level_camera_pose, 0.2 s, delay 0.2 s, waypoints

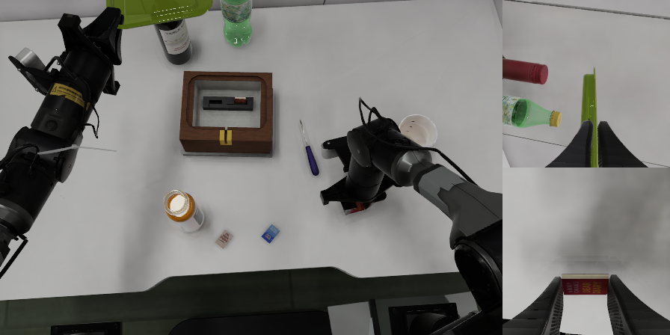R 199 823 150, 7 96 -27, 97 0 25, 31. L -195 538 360, 26 13 96, -8 -98 15, 3. Camera 862, 0 97 26, 100 0 0
R550706287507596473597500525031 L451634340526513596492402515003

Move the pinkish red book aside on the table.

R561711285511594468595500532020 L451634340527514595492402516000
